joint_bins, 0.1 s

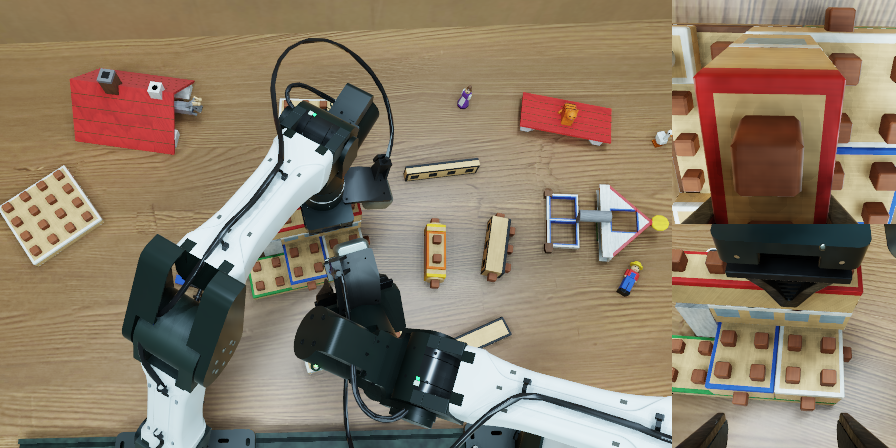R joints 69 77 50 -28 37 41, 216 16 169, 72 20 -66, 27 -96 0, 46. L joints -31 118 99 -71 0 47, 337 43 107, 0 0 -100, -98 -20 0, 31. Camera 34 36 906, 34 -1 -94, -3 -100 0

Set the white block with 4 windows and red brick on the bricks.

128 128 128 128 128 128 127 128 131 126 128 129 128 0
